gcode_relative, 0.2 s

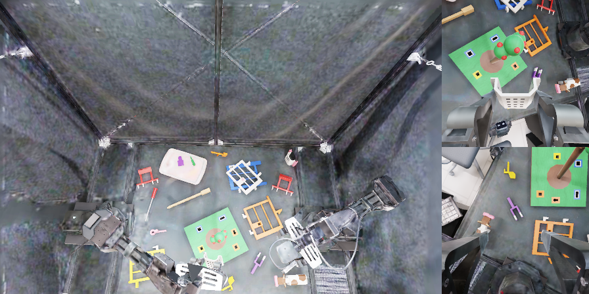R -122 -240 335, -19 34 -92, 89 46 -1, 65. L -165 4 304, 33 -36 -87, -19 -93 31, 51. Camera -197 -1 1249, 44 -2 -90, 2 -100 3

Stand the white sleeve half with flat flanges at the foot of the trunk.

T2 G91 G1 X1.9 Y-7.1 Z-26.9 A2.5 B-3.7 C2.8 S11.1
